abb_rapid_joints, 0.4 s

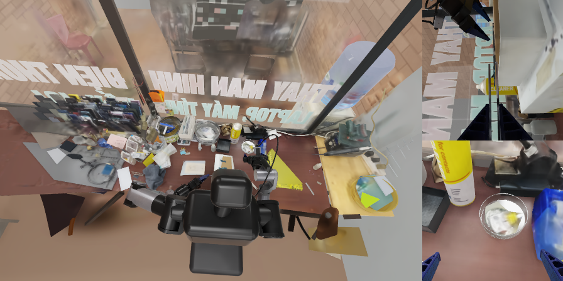R joints -10 -7 -8 -137 -15 87 -94, 435 -228 188, 79 12 -61, 14 -99 0, 103. L joints -32 70 -97 -115 -115 57 30, 264 79 169, 56 -83 0, 0 0 -100, 12. Camera -87 39 1345, 47 3 -88, 5 -100 0
T_ROB_R: MoveAbsJ [-9.6,-7.4,-7.7,-137.2,-14.9,86.6,-93.7], vmax, fine, tool0;
T_ROB_R: g_MoveTo 103.4;
T_ROB_L: MoveAbsJ [-31.6,70.1,-97.0,-114.7,-115.4,56.7,29.9], vmax, fine, tool0;
T_ROB_L: g_MoveTo 11.7;

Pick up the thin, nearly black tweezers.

T_ROB_L: MoveAbsJ [-31.4,68.7,-96.4,-115.2,-114.1,55.6,31.8], vmax, fine, tool0;
T_ROB_L: g_MoveTo 11.2;
